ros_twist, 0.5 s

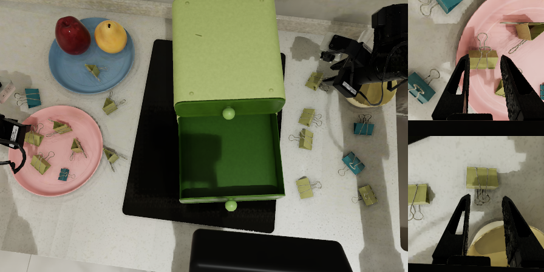R 538 -215 64, 28 34 -90, 89 -43 12, 30. L 362 445 66, 40 -11 -91, -26 -96 1, 29. Camera 170 40 760, 28 2 -96, 9 -100 0

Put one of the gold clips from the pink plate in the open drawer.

right_twist: {linear: {x: 0.000, y: -0.001, z: -0.001}, angular: {x: 0.00, y: 0.00, z: 0.00}}
right_gripper: {position: 0.029}
left_twist: {linear: {x: 0.014, y: -0.003, z: -0.049}, angular: {x: 0.00, y: -0.01, z: 0.05}}
left_gripper: {position: 0.029}
